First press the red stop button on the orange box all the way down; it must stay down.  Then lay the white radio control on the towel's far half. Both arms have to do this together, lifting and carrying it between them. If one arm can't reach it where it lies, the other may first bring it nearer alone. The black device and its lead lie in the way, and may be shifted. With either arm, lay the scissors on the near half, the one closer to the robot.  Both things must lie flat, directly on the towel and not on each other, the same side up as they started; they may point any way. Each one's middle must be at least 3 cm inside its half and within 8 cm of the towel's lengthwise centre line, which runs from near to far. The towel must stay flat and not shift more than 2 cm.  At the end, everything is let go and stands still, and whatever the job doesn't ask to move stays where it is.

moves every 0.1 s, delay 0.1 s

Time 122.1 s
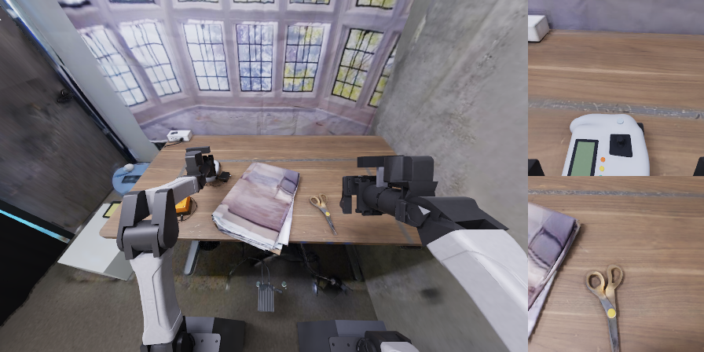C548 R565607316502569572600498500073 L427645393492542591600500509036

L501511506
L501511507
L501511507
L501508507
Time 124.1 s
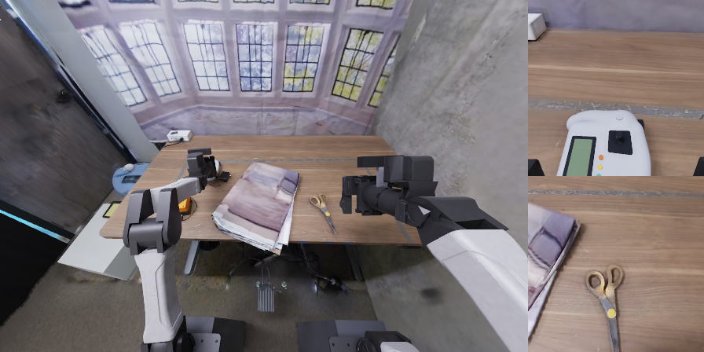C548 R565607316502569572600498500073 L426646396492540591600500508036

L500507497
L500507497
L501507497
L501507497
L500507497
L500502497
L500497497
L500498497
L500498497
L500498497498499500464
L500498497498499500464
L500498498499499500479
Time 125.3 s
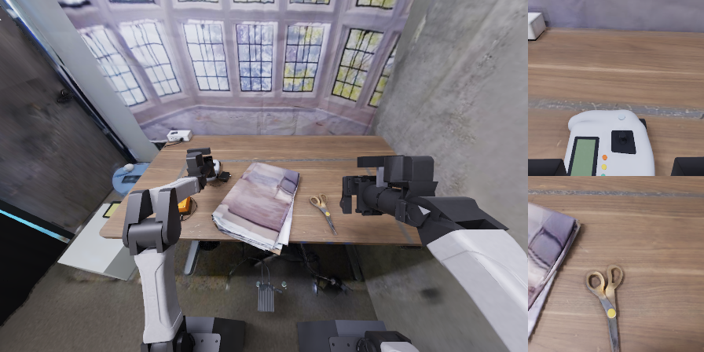C548 R565607316502569572600498500073 L426646396493540591600499508005

L499497496
L499497496498499501495
L499497496498499501495
L499494497
L499492497
L499486497
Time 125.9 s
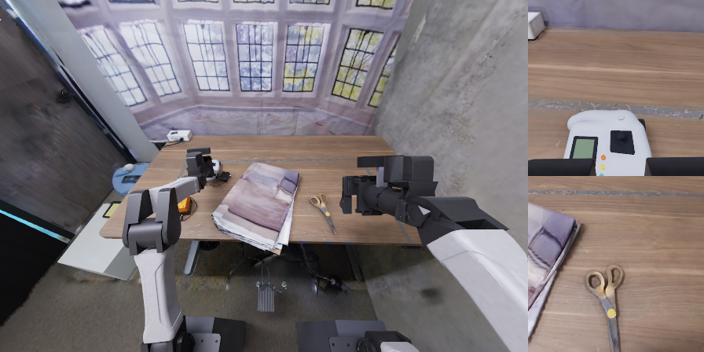C548 R565607316502569572600498500073 L426646396493541591600499508005

L499480497
L499473497
L499467497
L499460498
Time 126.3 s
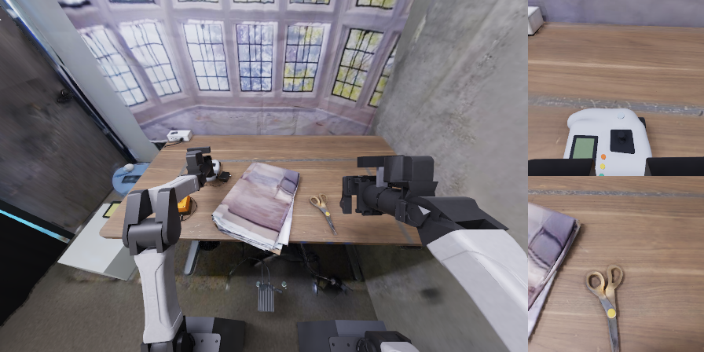C548 R565607316502569572600498500073 L426646395493544589600499508005

L499454499503499501495
L499450500505499501495
L498447501506499502495
L498447502508498502495
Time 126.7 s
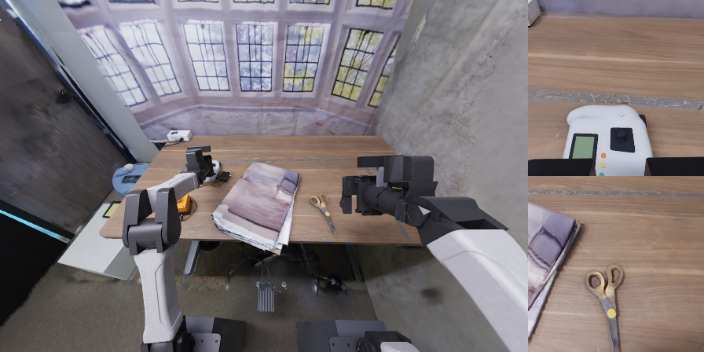C548 R565607316502569572600498500073 L427646394494549587600499508005

L498447503509498502495
L498447503510498502495
L498447504510498502495
L498447504510498502495
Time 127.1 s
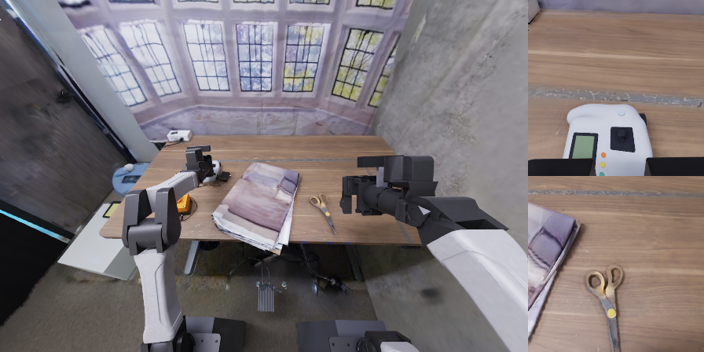C548 R565607316502569572600498500073 L427646394494550586600499508005

L498447504510498502495
L498448505511498502495
L498448508512499502495
L498449511514499502495
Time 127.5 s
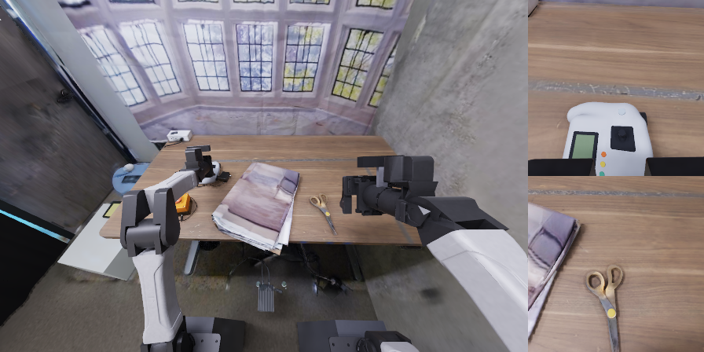C548 R565607316502569572600498500073 L427645391494553584600499508005

L497452513514499502495
L497459514513499502495
L497469513511499502495
L497481512509499502496
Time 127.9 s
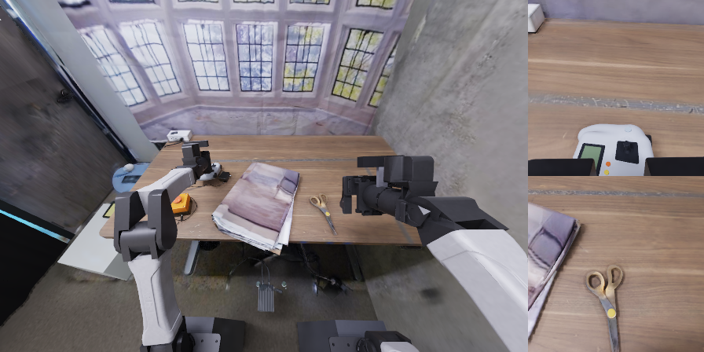C548 R565607316502569572600498500073 L427637392493549587600499508005

L498487511508499501496
L498489510507500501496
L499492508505500501496
L499496505
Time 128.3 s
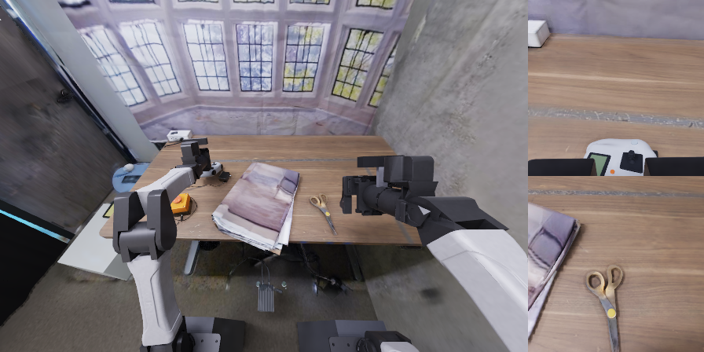C548 R565607316502569572600498500073 L426633394492543590600500509004

L499500503
L499502501
L500504500
L500505500
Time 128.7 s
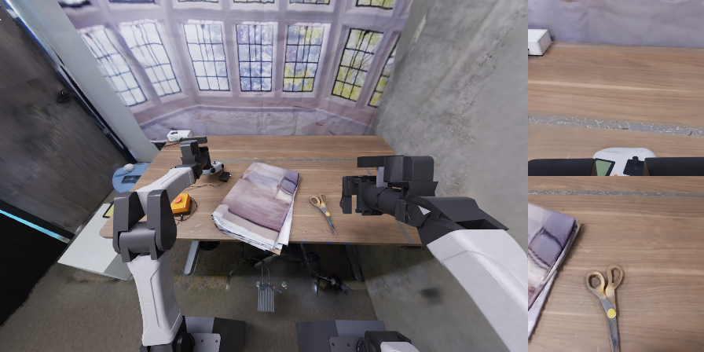C548 R565607316502569572600498500073 L426632395492541591600500509004

L500505499
L500505499
L500505499
L500505499
L500505499
L500505499
R488503504502496501500 L499494492
R476505508503492502500 L498484484499501500496
R463508512505487503493 L499478475499502500496
R455513514506485504493 L500473467498503500496
R456517513505485505500 L502473465498503500496
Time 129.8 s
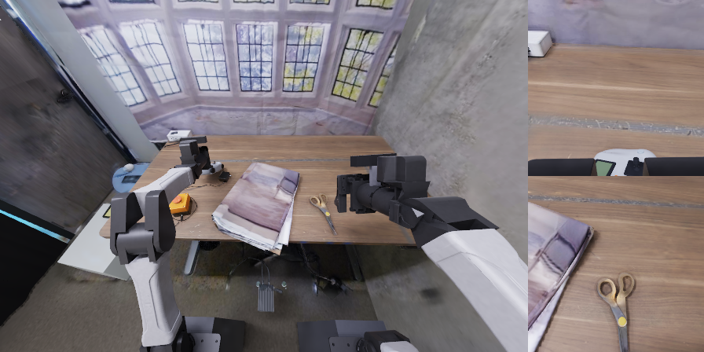C548 R558607319494565576600498509063 L427629392492541591600500508004

R455517514505484506500 L506480464498504499496
R454515516506484506495 L508492461497505499496
R451517518506483506495 L510503458495507499496
R449520517505482505494 L512508458496507499496
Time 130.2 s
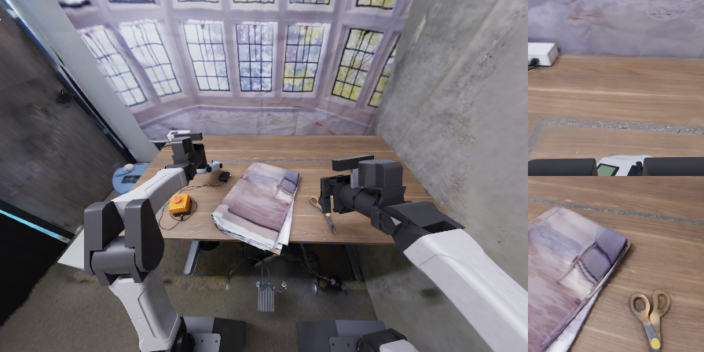C548 R545609323480559578597502524060 L428622383493540591600501507004

R449520517505482505500 L513506459497508499496
R450519516505482505500 L514502460499508499496
R450518516506482505500 L514496462501508499496
R450519515506481505500 L515493463503508499496
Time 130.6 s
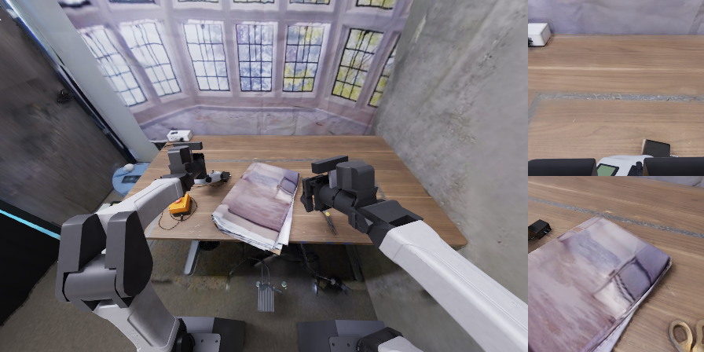C548 R531612328464553577592505539056 L430625371497545589600501503004

R450520514506481504500 L515494463503508499496
R449520513506481504492 L514498465503508499496
R449519512506481504492 L513504468502508499496
R449519512507481504495 L513508470501508498496
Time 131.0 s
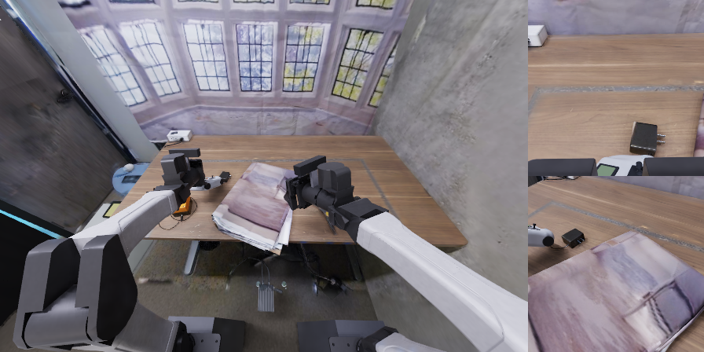C548 R515617333447546572582507556047 L433623360501542591600501498004

R449517512507480505500 L512514474500508498496
R449515513508480505494 L511517478500507498496
R449511513509480505495 L510519481500507499496
R447506515510480506494 L508523485500507499496
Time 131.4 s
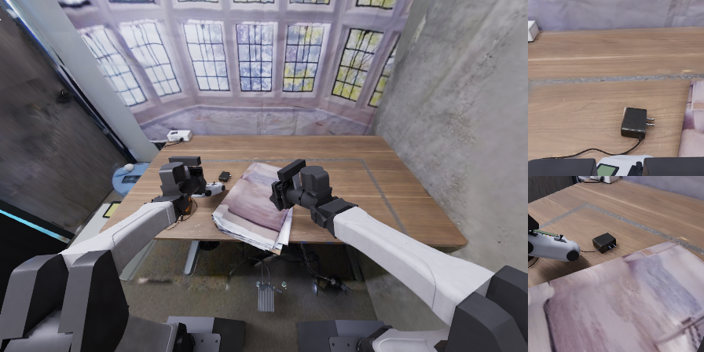C548 R501624337434542563571507570042 L434628355505543590600500495004

R446500516512479507500 L507526488501507499496
R451498515512480507500 L507524491501507499496
R452502513511480506500 L507526493501508499496
R452505512511480506500 L506531493499508499496
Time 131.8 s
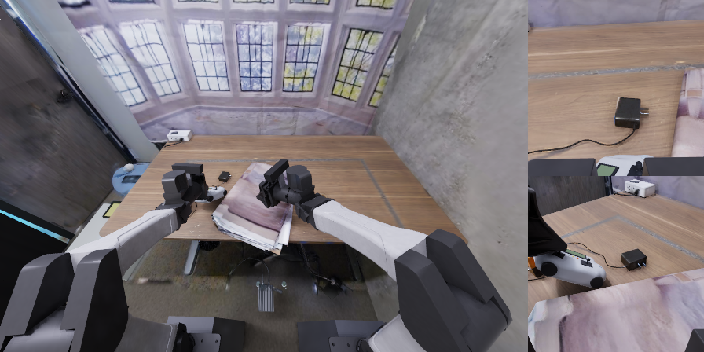C548 R490625341424533555560505580038 L436631353508540591600501491004

R457507510509482505500 L504534493498507498496
R458512509506487504500 L503537492496507498496
R459514510504491502500 L503539490495507498496
R460515511503494501500 L504541488493507498496
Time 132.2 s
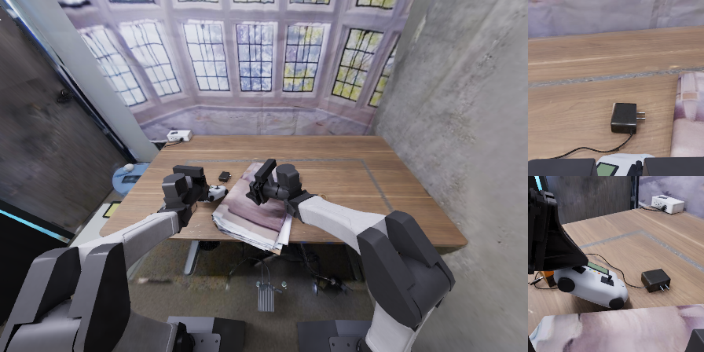C548 R477628346416527546549502587038 L436632355512535593599502486004

R464516509502496501500 L505542487492507498496
R475515506 L505541486491506498496
R481516507 L505543484490506498496
R485516509 L505544483490506497496
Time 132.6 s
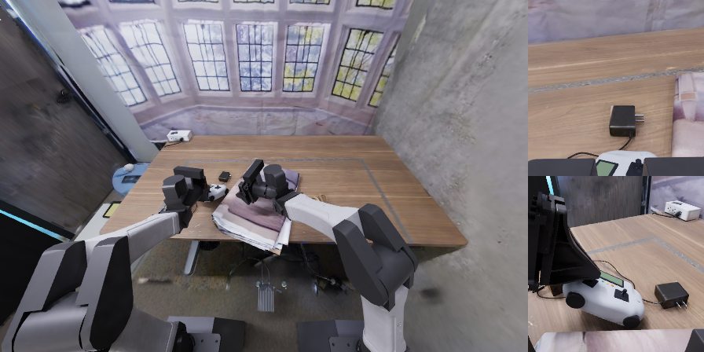C548 R470630347414526544545502589038 L436633356514534593599503484004

R485515509 L505545483489506497496
R486516507 L505545482489506497496
R487516506 L505545482489505497496
R487516505 L505545481489505497496
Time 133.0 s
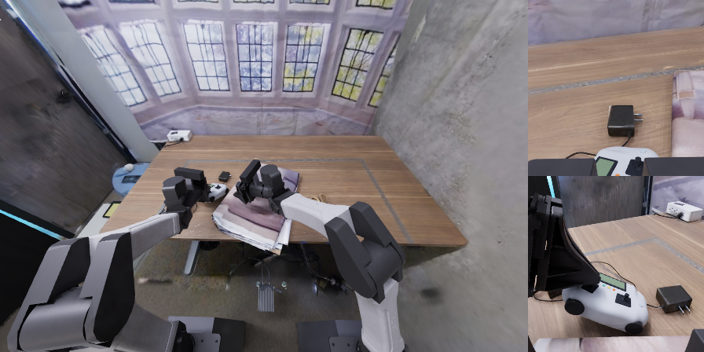C548 R467632349413525543545501589038 L436635356516533593598504481004

R487516506 L505546481488505497496
R487516505 L505546481488505497496
R490515504 L506545481487505497496
R492513503 L506545480487504497496
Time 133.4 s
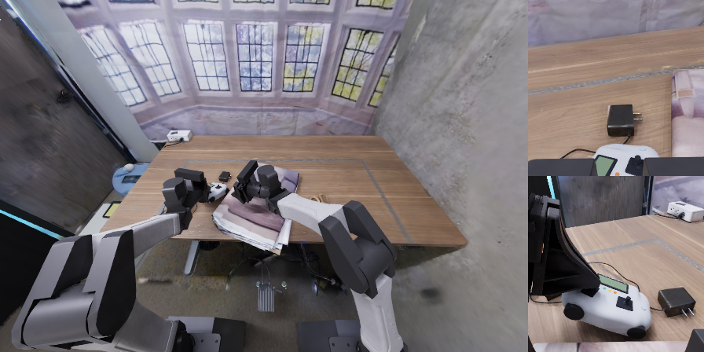C548 R465634350413525543545501589038 L436636357518532593598504480004

R494512502 L506543480487504497496
R494511503 L506543480487504497496
R494512502 L506542480487503496496
R494512502 L506543480487503496496
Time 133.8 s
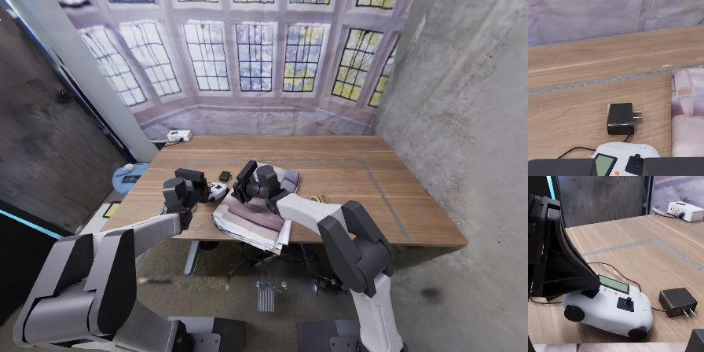C548 R464634351413525544545500589038 L436637356518533593598504479004

R496512501 L505539481488503497496
R498508500 L505528486491502497496
R499502500 L503512493495501498500
R500497501 L501508494496500499500
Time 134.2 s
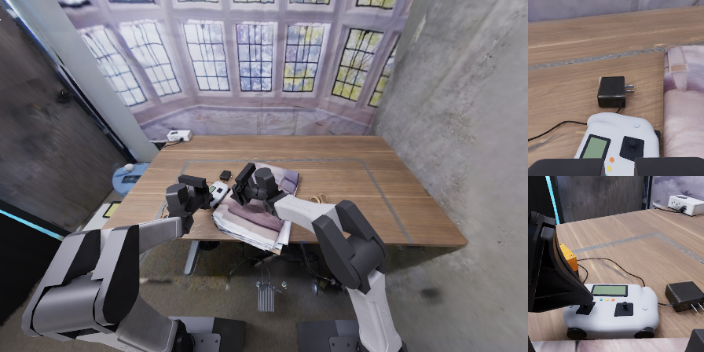C548 R463637351414527544546502589038 L437644353522538590597500476000

R500500500 L500500500500500500500
L500500500
hold
R501502499
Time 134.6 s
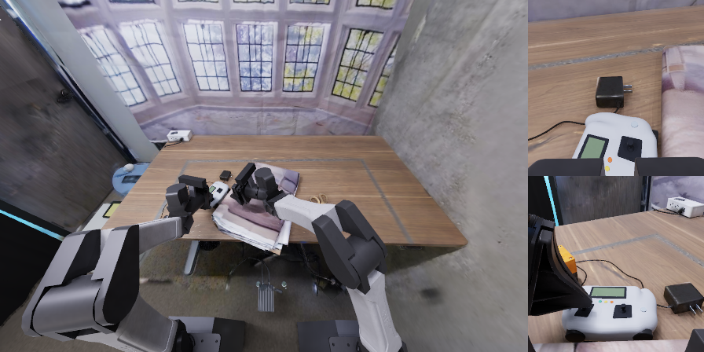C548 R463637351414525544546501589038 L437644353522538590597500476000

R501503499
R501503499
R491505505 L500500500500500500530
R481506512499501499500 L500500500500500500530
R470508520499502499500 L499500500500500500524
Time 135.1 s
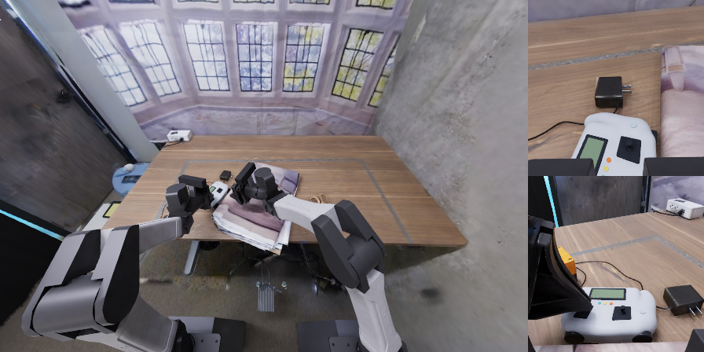C548 R461637353414524545546500589038 L438644353523538590597500476027

R466510521498503499500
R476512513496503498500
R479517514495503497500 L499503501
R480519516494503496500 L499506501501501499500
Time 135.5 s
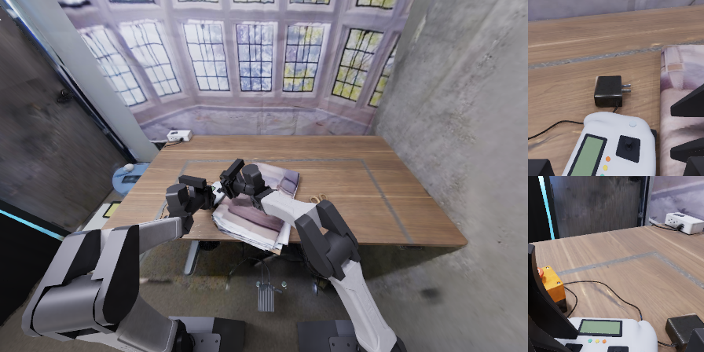C548 R449636359414520546547499588038 L438644353523539589597500476030

R484517515495503496500 L499506502
R487522509494503496500 L499506503502502499500
R490526505493503495500 L499506504503502499500
R492523504494502496500 L500506503503502499500
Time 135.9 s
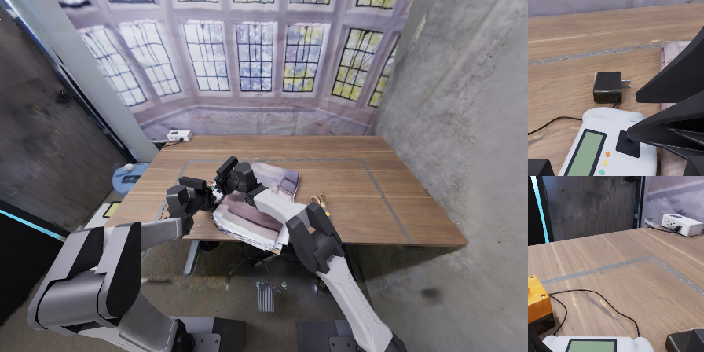C548 R443638365415519549549499587038 L437646353524538589597499474030

R497526501494501495500 L500506501
R500527499494501496500 L501506500
R501524500495501496500 L501506499
R501522500495501497500 L501506499
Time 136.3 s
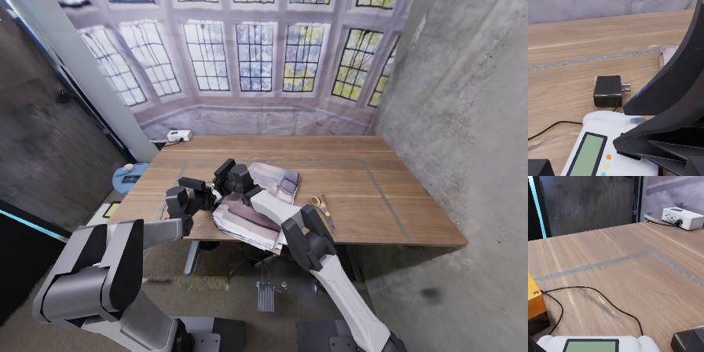C548 R441644366416522549550500587038 L437646354525535590596499473030

R501520499496500497500 L501506499
R501517499497500497500 L501506498
R501516499497500498500 L501506498
R500515499 L500505498
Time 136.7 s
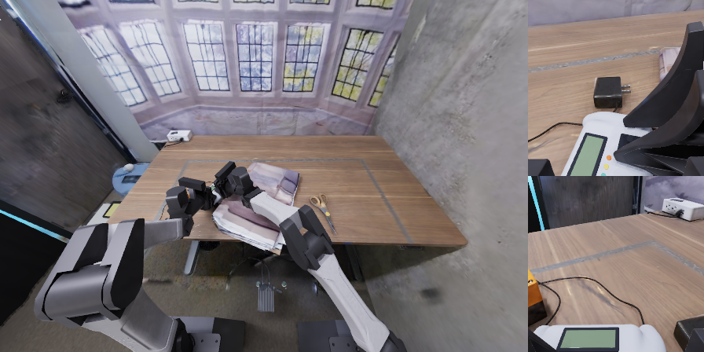C548 R441647366416523549550501586038 L437646354525534590596500473030

R500513499 L500505498
R501513499 L500505497
R501513498498500498500 L500505497
R501513498498500498500 L500505497
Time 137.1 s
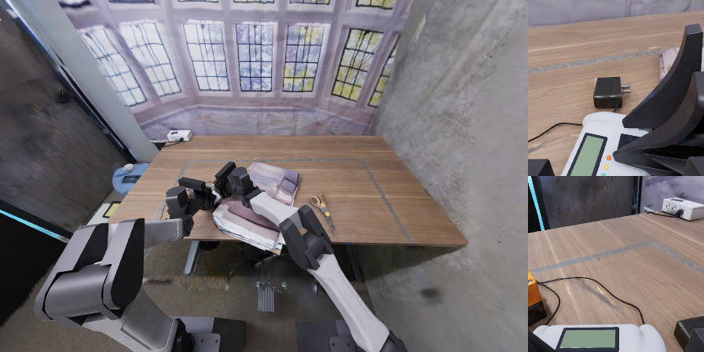C548 R441647366416523549550501586038 L437646354526534590596500473030

R501513498498500498500 L500505498
R501513498498500498500 L501505498
R501513498498500498500 L500505498
R501513498498500497500 L500505498
R501512498498500497500 L501505498
R502512498498500497500 L500505498
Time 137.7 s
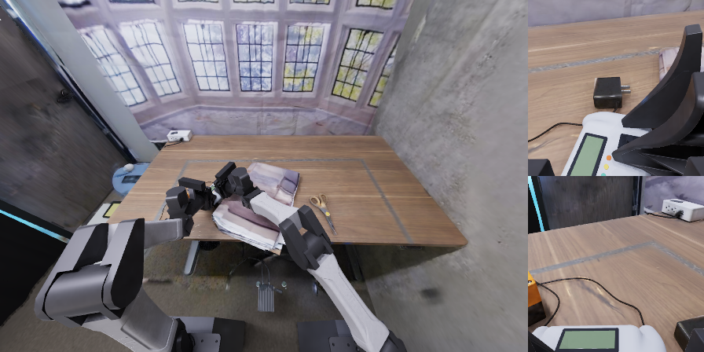C548 R441647366416522549550501586038 L437646354526534590596500473030

R502512498497500497500 L500504498
R502512497497500497500 L500504498
R502512497497500497500 L500504498
R502512497497500497500 L500504498
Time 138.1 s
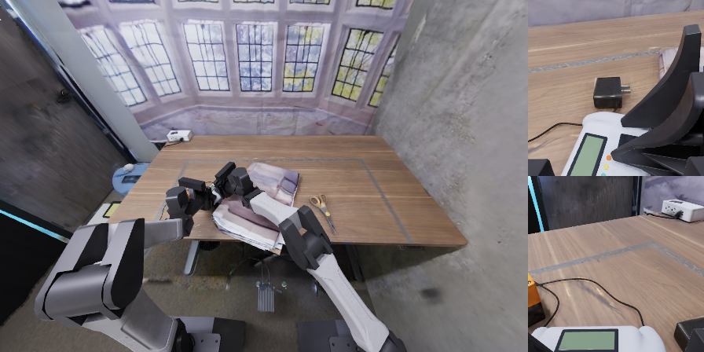C548 R441647367416522549550501586038 L437646354526534590596500473030

R502511497497500497500 L500504498
R502511497497500497500 L500504498
R502511497497500497500 L500504498
R502511497498500498500 L500504498
R502511497498500498500 L500504498
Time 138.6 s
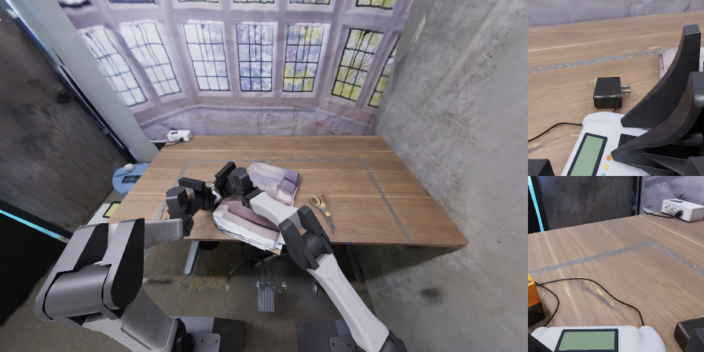C548 R441647367416522549551501586038 L437646354526534590596500473030

R502511497498500498500 L500504498
R502511498498500498500 L500504498
R502510497498500498500 L500504498
R502510498498500498500 L500504498
R502510498498500498500 L501504498
R502510498 L500504498
R502510498 L500504498
R502510498 L500504498
R502507498 L500502498
R502504498498500498500 L500501498
R502501498 L500500498
R502501498
R502501498 L500500498
R502501498498500498462 L500500498498500500470
R502502498498500498462 L500500498498500500470
R505502501498501498475 L502501498498500499483
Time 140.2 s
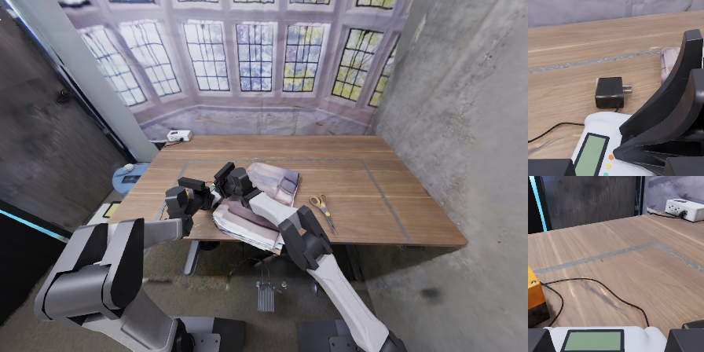C548 R440647366416522550551500586006 L436646354525534591596500473006

R505502499498500498494 L502501498498500500494
R504502498497499498494 L501501498498499500495
R504502498497499499494 L500501498498499500495
R504502498497499499494 L500501498
R504501498498499499494 L500501498
R504502498497499498494 L500501498
R504502498497499499494 L500501498
R503501498 L500501498
R503500499 L500501498
R503500499 L500501498
R504500499 L500501498
R504500499 L500501498
R504500499 L500501498
R504500499 L500501498
R504500499 L500501498
R504500499 L500501498
R503497499 L500498498
R503493500 L499494498
R502489500 L499491499
R501485500 L498488499
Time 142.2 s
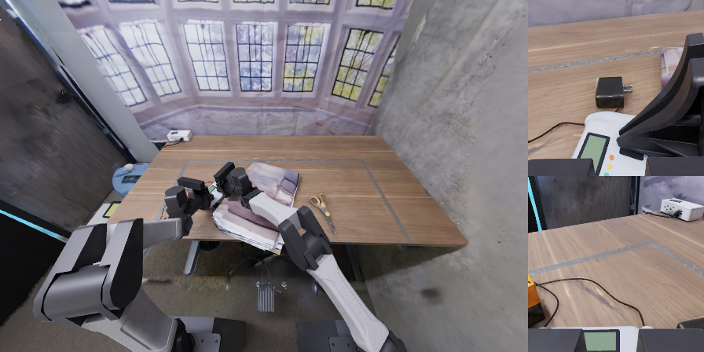C548 R440647366417524550551500586005 L437646354526535590596499473005

R501481500 L498484499
R501477500 L498479499
R500471501 L498473500
R500465501 L498467501
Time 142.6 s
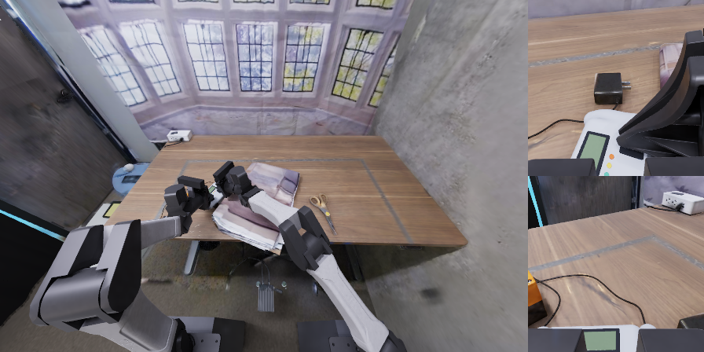C548 R441647365417528548550502586005 L437646353526540588596497473005

R500458502 L499459502504499501496
R501450504503500503494 L499451504506499501496
R501444506504501504494 L499443507508500501496
R501437509506502506494 L498436510511500501495
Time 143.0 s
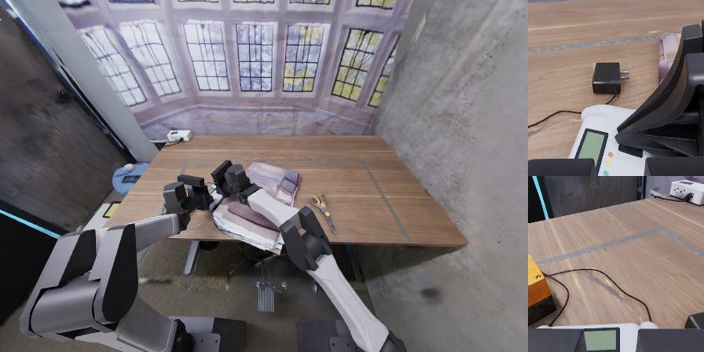C548 R440646363417533545548504587005 L437646350526547585596494474005

R501434511507502507494 L499433513514500502495
R500431513509503508494 L499430516517500502495
R500431514510503510494 L499431518519500502495
R500432517512503511494 L498432521521500503496
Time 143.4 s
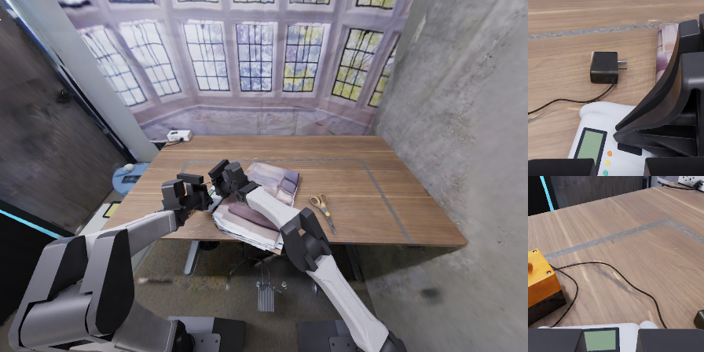C548 R440646361418538542547506588005 L437645348526552581596492475005

R500433519512504512494 L498433523522501503496
R500432519512504512494 L498433523522500503495
R500433519512504512494 L498433523522500503496
R500432519512504512494 L498433523522501503496
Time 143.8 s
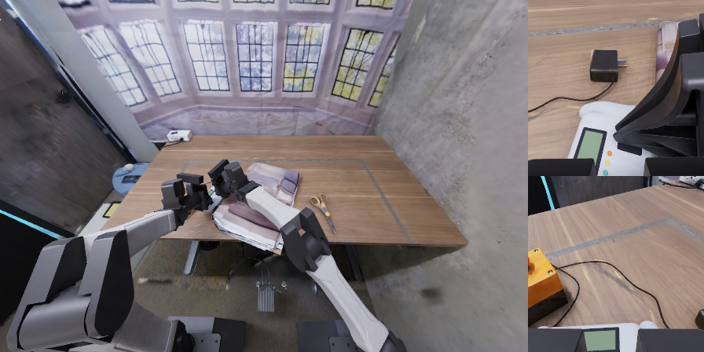C548 R440646360418539541547507588005 L437645348526553581596492475005

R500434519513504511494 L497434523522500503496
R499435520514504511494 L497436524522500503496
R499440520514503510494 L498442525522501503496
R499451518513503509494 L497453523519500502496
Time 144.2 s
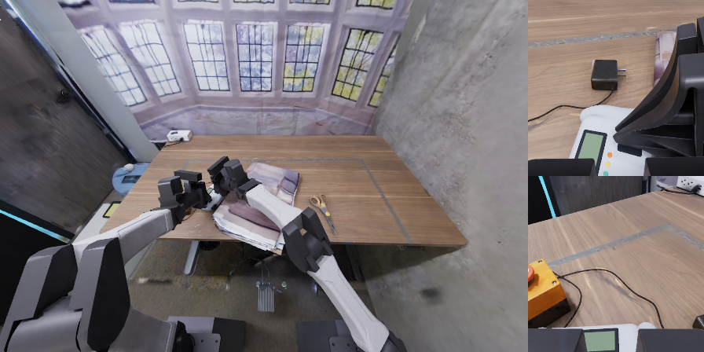C548 R440638362417535544549506587005 L437636349525548584596494474005

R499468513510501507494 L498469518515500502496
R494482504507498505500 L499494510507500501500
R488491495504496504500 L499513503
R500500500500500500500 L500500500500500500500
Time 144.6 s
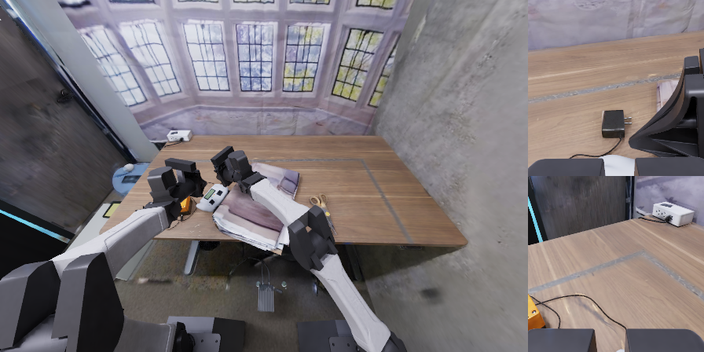C548 R444630368419528551554502584000 L436623354524534591597500474000

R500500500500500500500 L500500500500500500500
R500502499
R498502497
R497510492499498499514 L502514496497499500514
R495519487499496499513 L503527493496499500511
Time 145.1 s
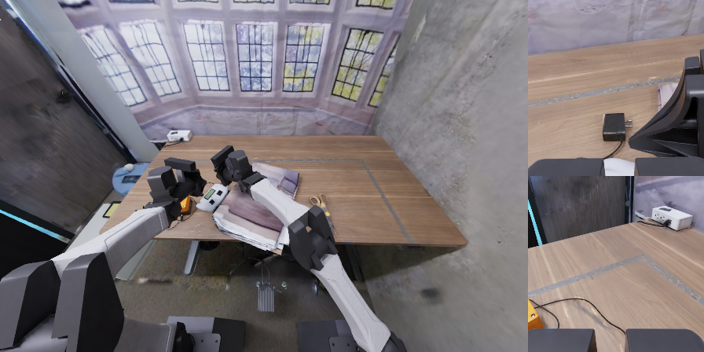C548 R444630368419527551554502584000 L436623354524534591597500474000

R494528482499494499525 L503541489494498501524
R492533480499493498510 L504551486491497501509
R491527481500494499507 L504547488491497501508
R489522481500493500504 L501542492493496501504
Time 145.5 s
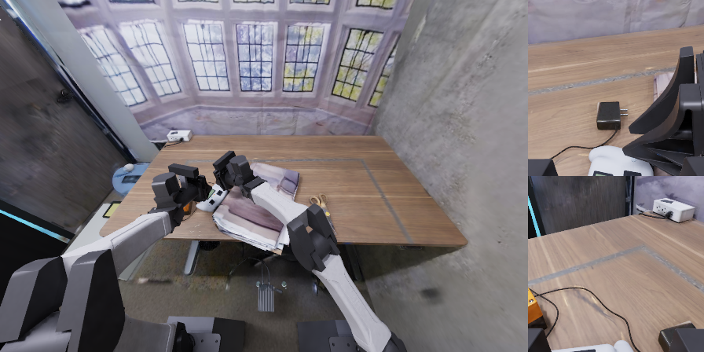C548 R445639366419529550553501585027 L439633351526538589596498473026

R487518481501493500505 L498536494495496502506
R488513483501493501500 L497531495496496502500
R489515484500493500500 L497530495496496502500
R491518485499494500500 L497528496497496501500
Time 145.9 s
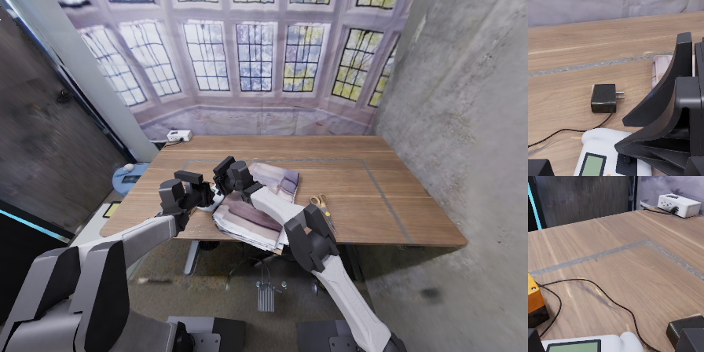C548 R443641365418528550552500586031 L439638350525539588596498474030

R492520485498494500500 L497527496497496501500
R493522485498495499500 L497524496497497501500
R493524485497495498500 L497523496497497502500
R493525485497495498500 L497522496497497502500
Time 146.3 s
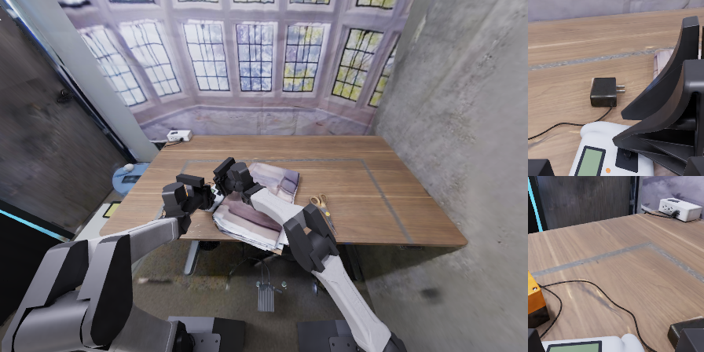C548 R443641365417526550552499586031 L439641350525538589597498474030

R493527485497495498500 L497524496496497502500
R493530485497495498500 L497526495496497501500
R493531485496495498500 L497524494496497501500
R493530485496495498500 L498522494496497501500
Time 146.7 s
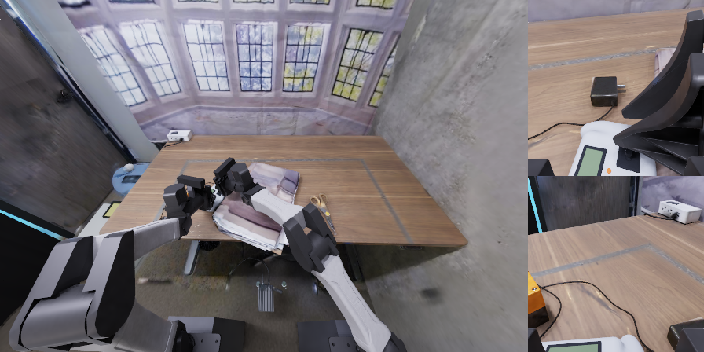C548 R443641365417524550552499586031 L439643351524538589597498474030

R493530485495495497500 L497518494496497501500
R493531484495495497500 L497516495496497502500
R494532484495495497500 L497517495496497502500
R494532484495495497500 L497517495495497501500
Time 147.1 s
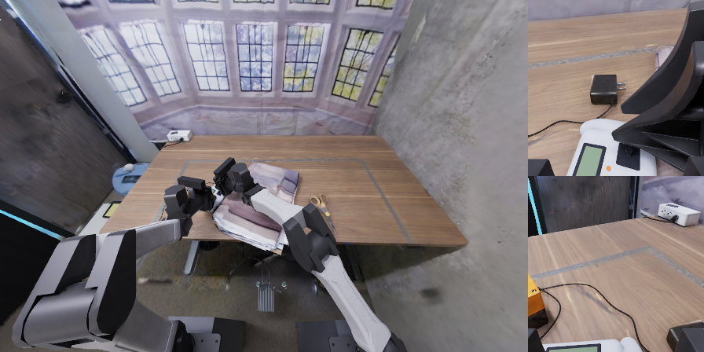C548 R443642365417524550551499586031 L438644351524539589597499475030

R495530485495495497500 L498516495496498501500
R496525489496496497500 L498512495497498501500
R498520495497498498500 L499506497
R501518499497500498500 L500504498
